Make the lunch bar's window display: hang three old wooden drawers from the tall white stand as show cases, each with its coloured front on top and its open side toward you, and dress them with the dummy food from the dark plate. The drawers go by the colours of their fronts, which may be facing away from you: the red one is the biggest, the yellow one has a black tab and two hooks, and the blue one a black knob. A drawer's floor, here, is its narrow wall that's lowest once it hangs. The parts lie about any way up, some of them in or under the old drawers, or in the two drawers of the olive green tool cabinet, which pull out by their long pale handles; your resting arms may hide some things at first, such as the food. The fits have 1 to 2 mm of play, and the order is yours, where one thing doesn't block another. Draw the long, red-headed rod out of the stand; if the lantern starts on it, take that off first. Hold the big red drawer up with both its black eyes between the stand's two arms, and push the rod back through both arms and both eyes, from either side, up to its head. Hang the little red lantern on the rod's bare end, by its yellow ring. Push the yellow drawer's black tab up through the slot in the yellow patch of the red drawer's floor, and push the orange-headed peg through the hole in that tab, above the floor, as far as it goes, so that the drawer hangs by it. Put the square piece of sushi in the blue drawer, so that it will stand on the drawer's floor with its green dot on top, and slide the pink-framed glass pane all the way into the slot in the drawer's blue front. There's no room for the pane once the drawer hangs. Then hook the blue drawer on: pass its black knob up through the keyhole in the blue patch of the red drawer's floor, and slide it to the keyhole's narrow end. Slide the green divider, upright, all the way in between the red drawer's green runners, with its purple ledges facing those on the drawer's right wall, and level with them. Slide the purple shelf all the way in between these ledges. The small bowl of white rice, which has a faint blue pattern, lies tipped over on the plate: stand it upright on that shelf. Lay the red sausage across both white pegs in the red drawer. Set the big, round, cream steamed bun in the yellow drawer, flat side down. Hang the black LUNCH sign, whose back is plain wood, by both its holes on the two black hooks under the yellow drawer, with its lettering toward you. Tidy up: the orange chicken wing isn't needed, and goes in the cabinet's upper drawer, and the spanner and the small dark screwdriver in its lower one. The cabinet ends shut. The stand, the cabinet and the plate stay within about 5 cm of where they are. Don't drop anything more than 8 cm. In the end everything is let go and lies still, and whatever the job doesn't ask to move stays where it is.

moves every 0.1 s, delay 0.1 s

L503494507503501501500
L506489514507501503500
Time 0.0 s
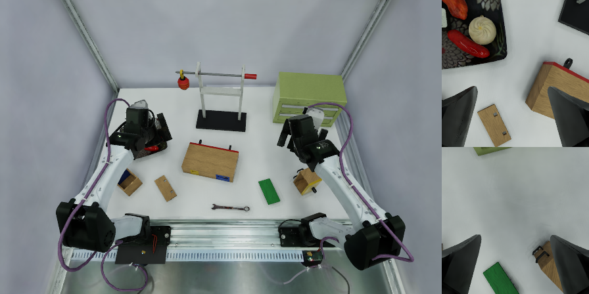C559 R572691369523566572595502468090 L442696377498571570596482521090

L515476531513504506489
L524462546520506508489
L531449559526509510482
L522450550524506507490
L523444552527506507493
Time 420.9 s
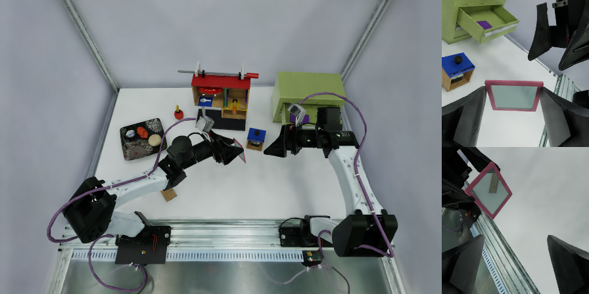C559 R545677355416545531554560559082 L519677357586499552546456423067

R533504528496514484506 L516509529511479510490
R530502526497513486505 L515506526511482508490
R532503528497514485500 L516506526511481509490
R534504528496515484500 L515506527512480509490
R531501526497514485500 L515501524512482507490
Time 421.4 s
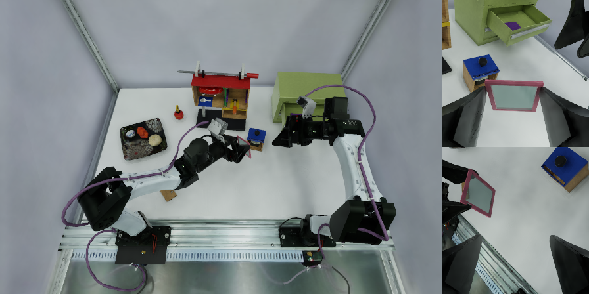C559 R555680364431560540572552546088 L524685365574506567565469431067

R534501530497515485500 L517501524512482507490
R536503530496516484500 L516501525513480507490
R532501527496515486500 L515496523512482505490
R535501529496516485500 L516499522512481506490
R536502529495518485500 L514500523512480507490
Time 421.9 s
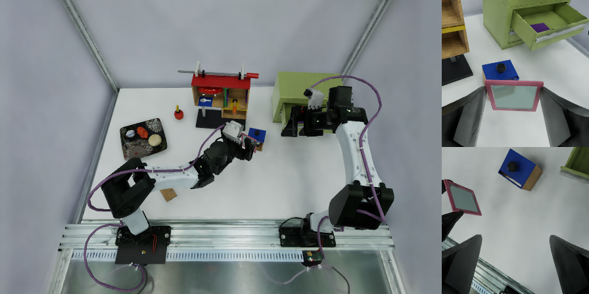C559 R566682374449573547586540532088 L530692372559508581581485443067

R533499526496516487500 L513497521512482505490
R535500528496518486500 L515502521512481507490
R535501527496518486500 L513503519511481507490
R533499526497517487500 L514500518511482506490
R531499525497516488500 L512501515510484506490
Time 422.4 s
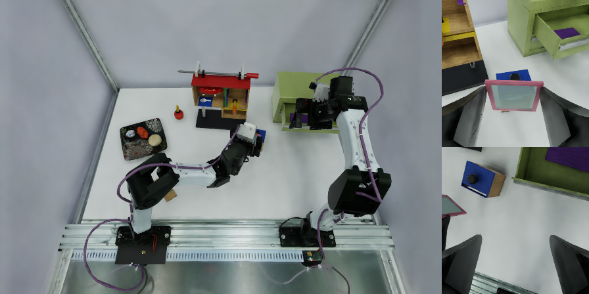C559 R577685384470582549595526516088 L536696381540505591591500459067

R527498521498514490500 L509500512509486505490
R523496519498513491500 L509499510508488504490
R520495516499511492500 L509499507507490503490
R517495514500510494500 L509499504506492503490
R514495512500509495500 L508498502505493502490
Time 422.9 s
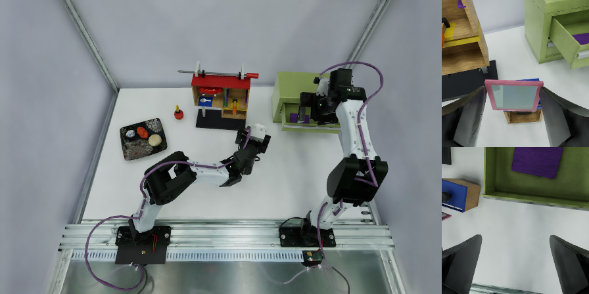C559 R584686391485587548599515504088 L538699386527501596596510473067

R511495512501508496500 L509499501504495501490
R510494513501507496500 L511499500503496501490
R509494513501506497500 L513501500503497501490
R509493514502506497500 L514502499503498501490
R507493511502505498500 L512503497
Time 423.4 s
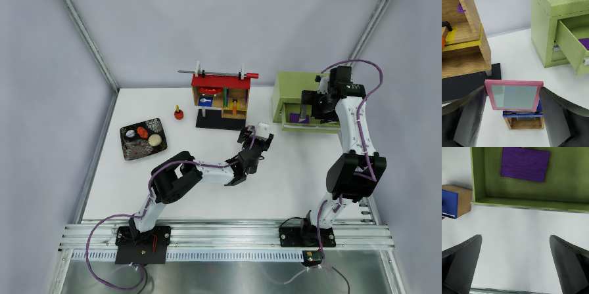C559 R587687393490588547599511500088 L539700389521499598597513479067

R505493508502505498500 L509502496
R504493507502505499500 L508500495
R504492507502505499500 L508498495
R503492507502504499500 L508498495
R503492507502504499500 L509498495
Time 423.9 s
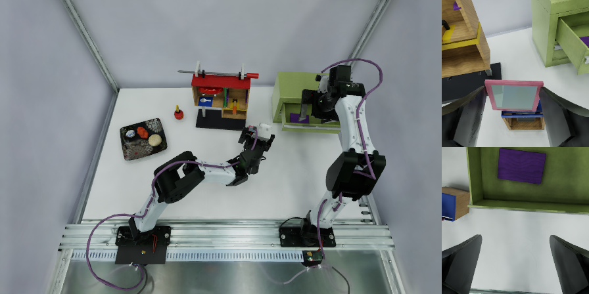C559 R588687394491588547599510499088 L540701389520499598597514480067

R502494506502503500500 L508499495
R501497503 L505499497
hold
L499499502
L499499502
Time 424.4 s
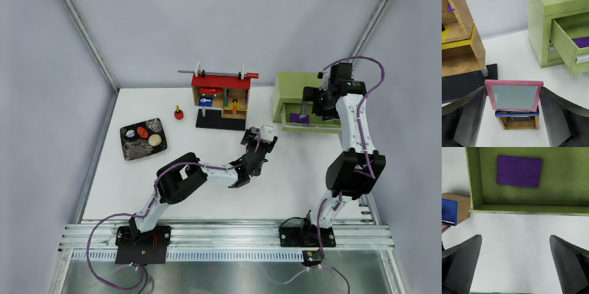C559 R588685395493587548599510496088 L542700387521497598597514480067

hold
L499501501
L499501501
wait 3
L498502501500499500490
L496502503501498499490
L496503503
L497504502
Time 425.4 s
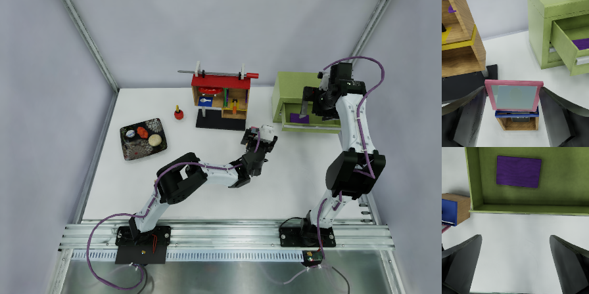C559 R588685396493587548599510496088 L542700388520497598597513480067

L498505501
L498505501
L498506501
L498506501
L498505501
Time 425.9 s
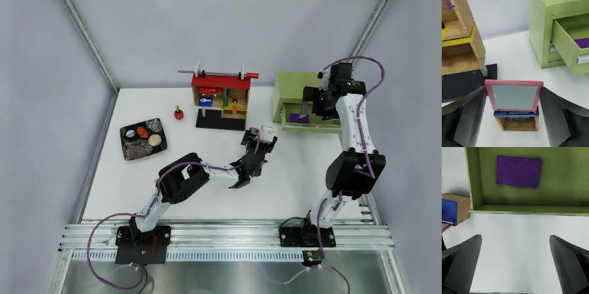C559 R588685396493587548599510496088 L543702388520496598597513481067

L498504501
L498504502
L498504502
L498504502
L498503502
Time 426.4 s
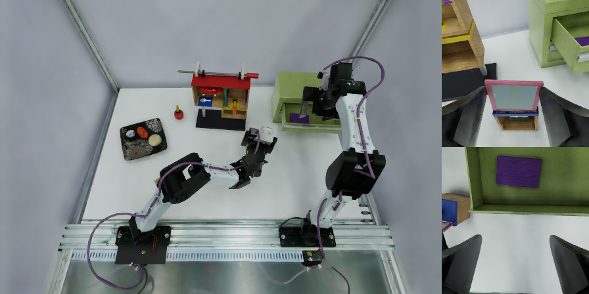C559 R588685396493587548599510496088 L543703388520496598597513481067

L498501502
L498501502
L498501502
L498501501
L498501501
L498501501
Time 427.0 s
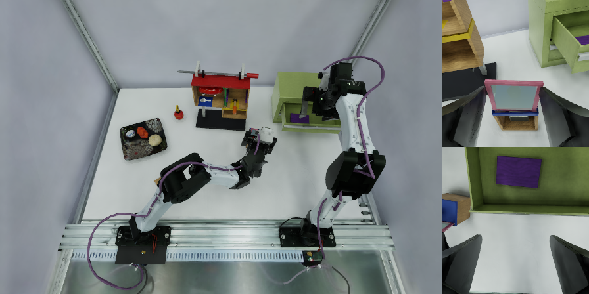C559 R588685396493587548599510496088 L543703388520496598597513481067

L498501501
L498501501
L498501501
L498501501
L498501501
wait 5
L501502498
L502502497
L503502497
L504502497500499501490
L505502496
L507501496500499500490
L507499497500499498490
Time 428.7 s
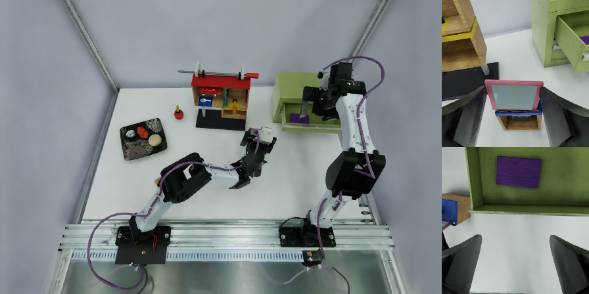C559 R588685396493587549599510496088 L542704388518496598598513483067

L505500499
L505500499499500496490
L505501498499501495490
L505501498499501494490
L504502498499501494490
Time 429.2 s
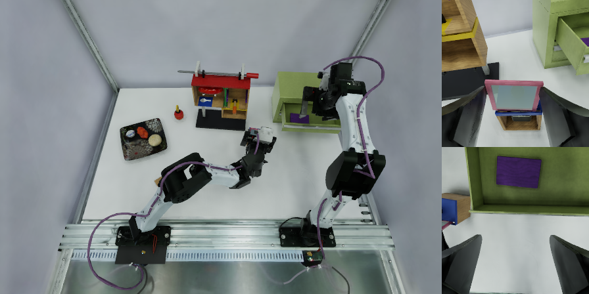C559 R588685396493587549599510496088 L542703389517495598598512484067

L503503498498501494490
L502503498498501493490
L501504498498501493490
L501505498498501493490
L500506498498501495490
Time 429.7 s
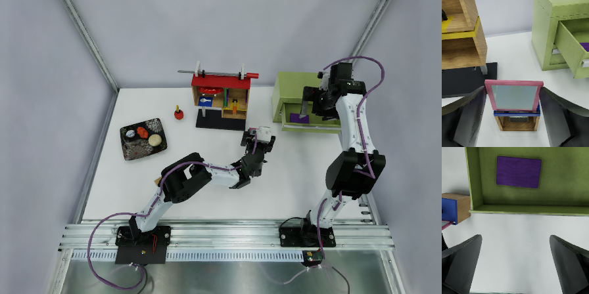C559 R588685396493587549599510496088 L542703389516495599599506484067

L500508498498501496490
L500510498498501497490
L500512498498501498490
L500513498498501499490
L500514498497502500490
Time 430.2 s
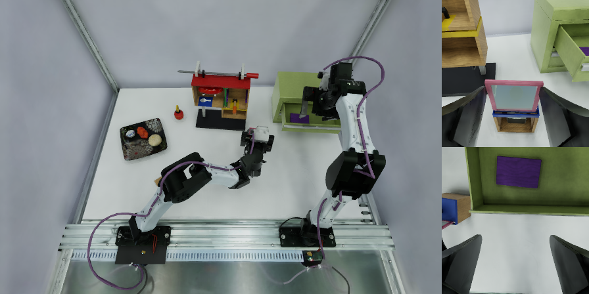C559 R588685396493587549599510496088 L541702389515494599599502485067

L500514498497501501490
L500514498497501501490
L501514498497501502490
L501514498497501502490
L501514498497501502490
L501513498497501502490
L501513498497502502490
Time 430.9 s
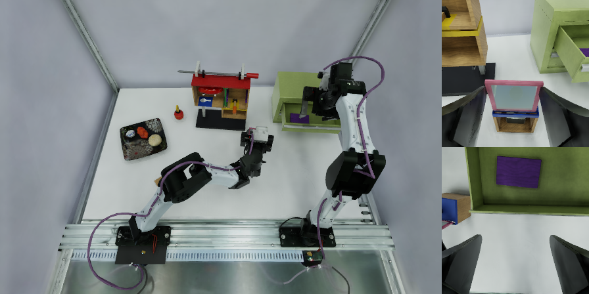C559 R588685396493587549599510496088 L541702389515493599599500485067

L501513498497502502490
L501513498498502503490
L501512499498502503490
L502513499497502504490
L502513499497502504490
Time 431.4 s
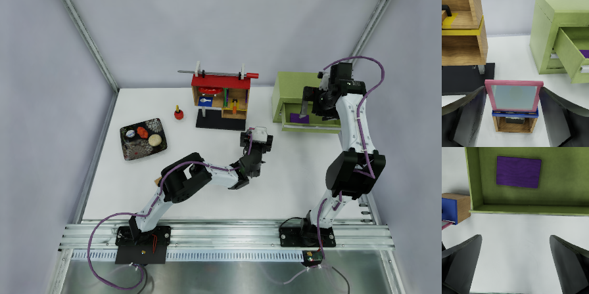C559 R588685396493587549599510496088 L541702389515493599599498485067

L502512499497502504490
L501507500499501503490
L502490501
L502480502504499496490
L502478502504499495490
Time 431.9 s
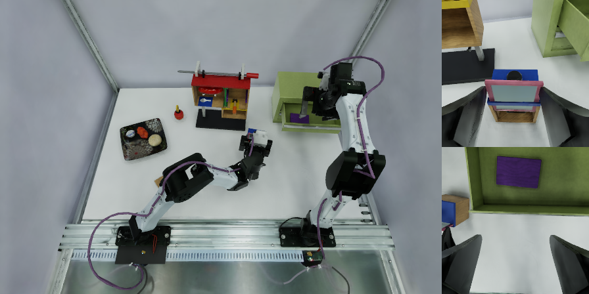C559 R588685396493587549599510496088 L541711388517500599598505483067

L500500500500500500490
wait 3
L501499499501500499490
L501499497502500498490
L501501497502500497490
L500504497503500496490
L499509496503500497490
L499513496
L499514496
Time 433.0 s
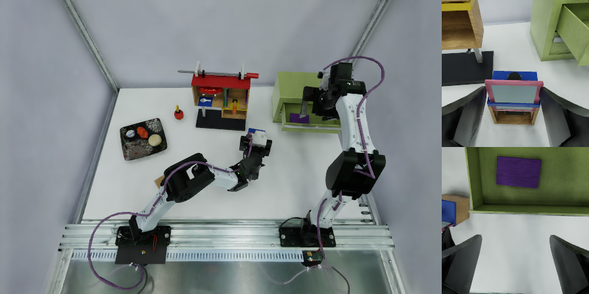C559 R588685396493587549599510496088 L541711388517497598599501483067

L499512496
L499509496
L499508496
L499508496
L499508496
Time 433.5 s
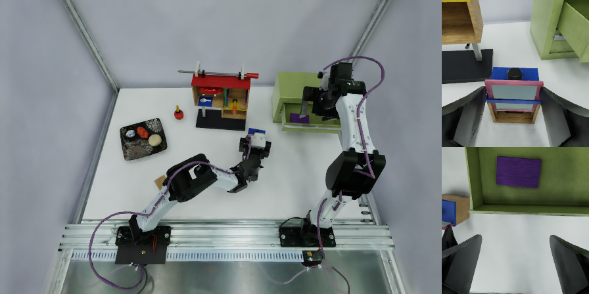C559 R588685396493587549599510496088 L541713388517496598599500483067

L499508496
L499508496
L499508496499500502514
L500505497499499501514
L500501498500499501514
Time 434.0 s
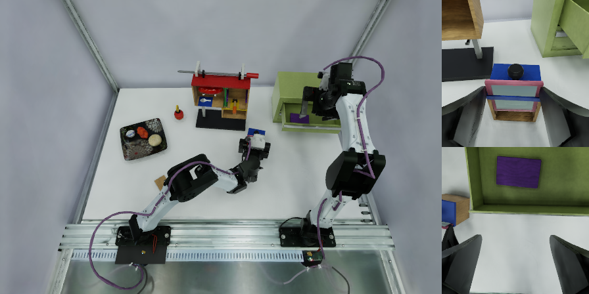C559 R588685396493587549599510496088 L540715388517496598599501483072

hold
hold
hold
hold
hold
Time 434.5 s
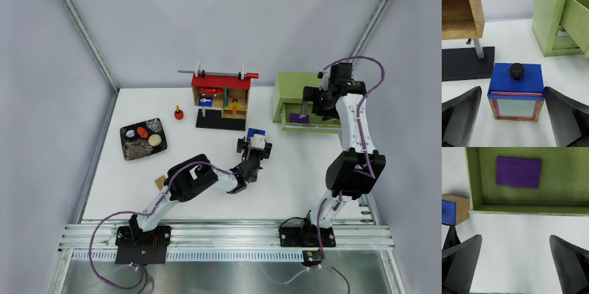C559 R588685396493587549599510496088 L540715388516496599599502484080

hold
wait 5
L500498497500500499506
L499498494500500499506
L498503487500501498509
L497508481499502498505
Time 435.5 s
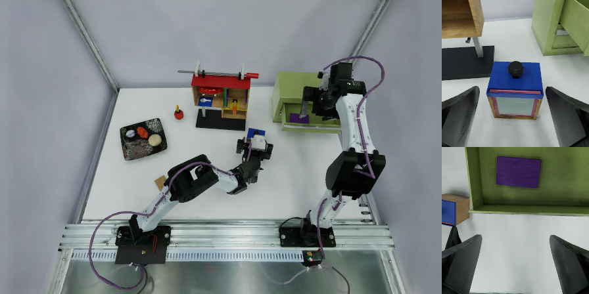C559 R588685396493587549599510496088 L540715387517496599599502483086

L495517482499502498500
L496520487499502498500
L497520493499502497500
L496522495498502497500
L496520495498502498500
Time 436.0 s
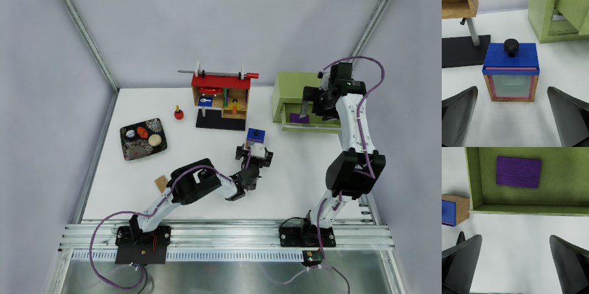C559 R588685396493587549599510496088 L540722382519498598598503481089

L497513496499502497500
L499509497499502497500
L499509496499502498500
L499511496499502498500
L499513496498502499500
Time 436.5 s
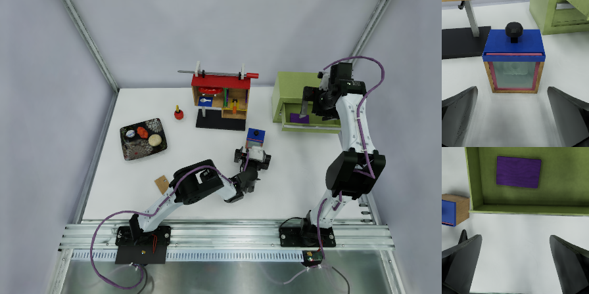C559 R588685396493587549599510496088 L539726381519499598598503481089

L499514496
L499511496
L499508496
L499506497
L499504497
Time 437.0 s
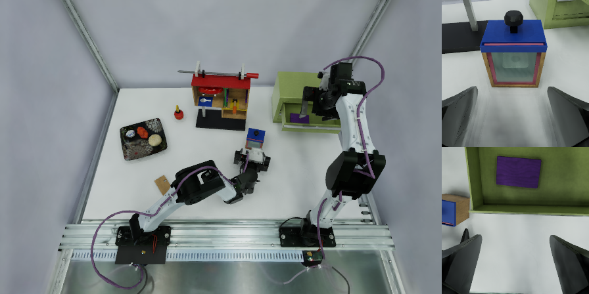C559 R588685396493587549599510496088 L539729380520500598598503480089

L499504498
L500503498
hold
hold
hold
